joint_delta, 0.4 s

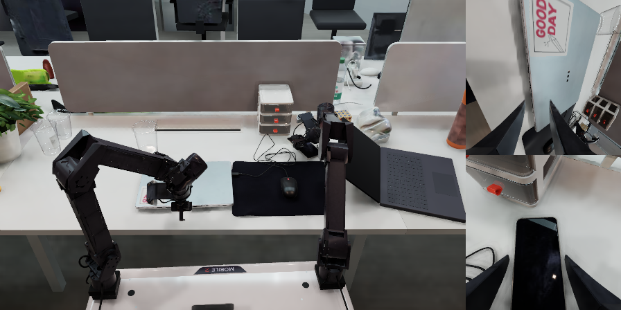R joints -11 146 124 -31 -20 -24, 627 -357 20, 59 23 -77, 35 -94 0, 86. L joints -49 85 48 -27 -26 -134, 273 106 70, 55 1 -83, 83 0 55, 39. Camera -623 -7 900, 80 -4 -60, -5 -100 0

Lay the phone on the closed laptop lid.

R501512491516508503472 L500500500500500500501
